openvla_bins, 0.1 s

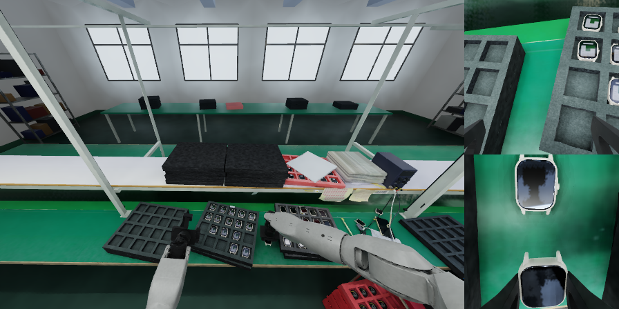R 211 499 865, 6 81 59, 99 4 -15, 38. L -234 399 785, -10 11 99, 99 14 9, 89. Base. Camera 955, 0 -84 -55

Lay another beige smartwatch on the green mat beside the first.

129 130 131 129 129 129 79 128 128 128 128 128 128 252 128 128 128
